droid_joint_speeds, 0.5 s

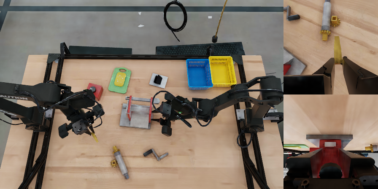R joints -5 103 34 33 1 2, 39 -42 43, 9 81 -58, -99 11 0, 33. L joints 1 65 48 -49 20 60, -61 208 143, -35 -37 -86, -48 86 -18, 10. Camera -297 2 1028, 41 1 -91, 1 -100 -1

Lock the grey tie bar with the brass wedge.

[0.00, 0.00, 0.00, 0.00, 0.00, 0.00, 0.60, -0.07, 0.77, 0.88, -0.44, -0.96, 0.52, 1.00]
